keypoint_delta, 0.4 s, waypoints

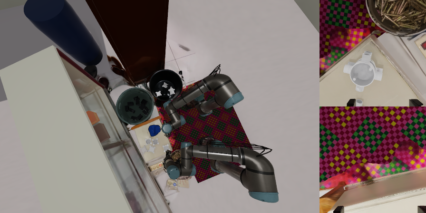R 51 1139 36, 2 100 5, 17 4 -98, 87. L 47 1084 -215, -12 98 14, -28 10 -96, 66. Camera 1459, -1 98 22, 100 1 0

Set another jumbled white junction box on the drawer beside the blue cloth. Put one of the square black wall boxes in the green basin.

R497537671514502497487499494 L364552600573499471487509484
